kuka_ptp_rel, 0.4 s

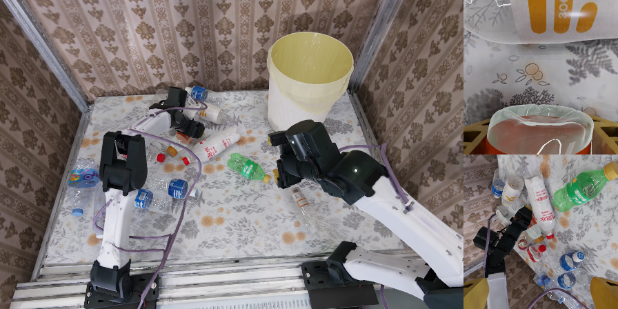R joints 38 60 65 -49 7 110, 247 -133 274, 64 35 -68, -69 -13 -71, 74. L joints -20 142 115 -34 7 13, 559 113 20, 42 -27 -87, -53 -85 1, 55. Camera -117 -11 860, 54 -2 -84, -7 -100 -2

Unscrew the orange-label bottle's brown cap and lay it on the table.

R: GRIP(73.4)
L: PTP_REL {A1 0.02, A2 -7.81, A3 -4.60, A4 0.10, A5 0.02, A6 -0.06}
L: GRIP(14.3)
